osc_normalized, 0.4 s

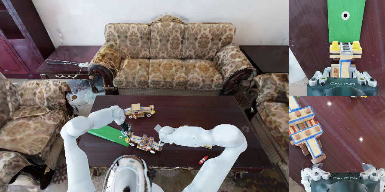R 501 -185 191, 40 -10 -91, 63 -69 35, 100. L 551 111 143, -11 -31 -95, 95 -32 0, 43. Camera -81 -59 1262, 70 4 -71, 3 -100 -3

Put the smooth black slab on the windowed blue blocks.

[0.085, -0.623, -0.002, -0.295, 0.141, 0.731, -1.00, 0.001, 0.001, 0.002, 0.000, 0.000, 0.000, 0.14]
